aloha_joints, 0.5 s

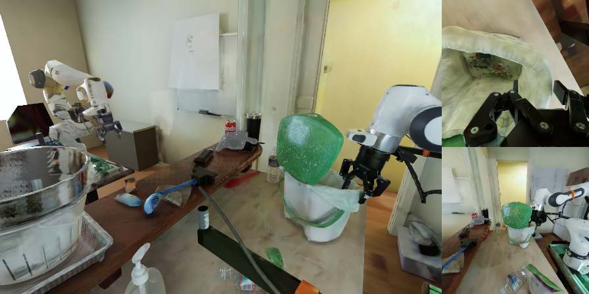R joints 22 -55 -46 -155 -34 117 -60, 336 -147 199, 18 7 -98, -87 49 -12, 62. Camera 259 590 580, 61 -72 -34, -76 -65 0
[0.378, -0.966, -0.806, -2.702, -0.590, 2.035, -1.049, 0.70]

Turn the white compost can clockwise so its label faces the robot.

[0.376, -0.948, -0.812, -2.718, -0.600, 2.058, -1.030, 0.10]
